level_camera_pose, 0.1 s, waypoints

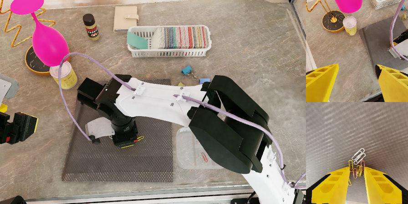R -89 688 242, -5 100 -1, -26 0 97, 30. L -328 537 239, 22 82 53, 93 -1 -37, 79. Camera 703, -1 89 45, 100 1 0
R478672310495600499474500597030 L418634310522582553593499463079

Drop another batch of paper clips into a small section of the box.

R480673311500600500475500597023 L418635310522582553593499462080
